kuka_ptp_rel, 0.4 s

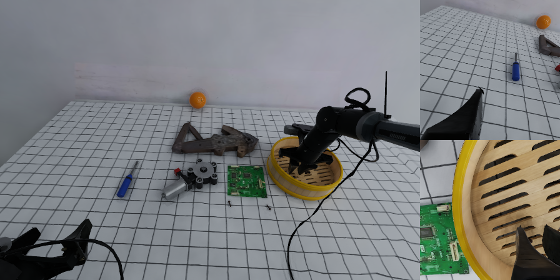R joints 4 111 -80 5 53 11, 407 -255 46, 12 1 -99, -13 -99 -3, 21. L joints 2 0 1 1 23 -14, 173 307 123, 94 4 -35, 11 -98 18, 100. Camera 23 30 512, 74 -2 -68, 1 -100 4

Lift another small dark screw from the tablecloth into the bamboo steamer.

R: PTP_REL {A1 1.89, A2 -4.16, A3 -6.19, A4 -0.95, A5 9.99, A6 3.01}
R: GRIP(22.0)
